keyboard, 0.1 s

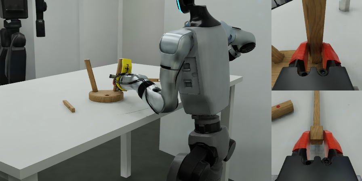R 182 321 1585, -79 49 36, 43 3 90, 18. L -71 295 1401, -32 23 92, 94 21 27, 19. Camera 352, 0 23 97, 100 -1 0

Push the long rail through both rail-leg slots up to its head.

R> a1 r7 s19 q4 x18 L> q3 x19
